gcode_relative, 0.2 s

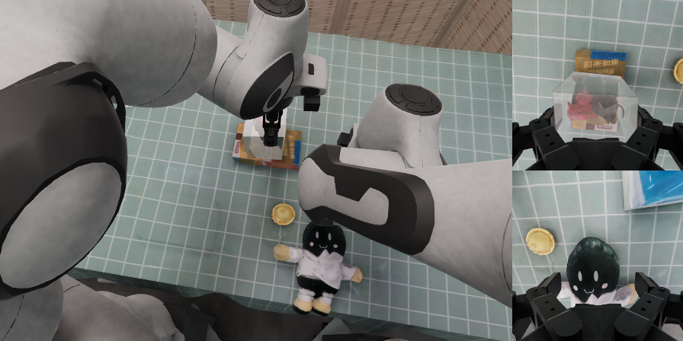R 258 -98 96, -21 7 -98, -4 -100 -7, 85. L 433 58 111, 1 0 -100, -99 -10 -1, 78. Camera 28 23 827, 38 6 -92, 16 -99 0

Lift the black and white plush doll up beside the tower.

T2 G91 G1 X0.0 Y0.0 Z0.0 A0.0 B0.0 C0.0 S37.5
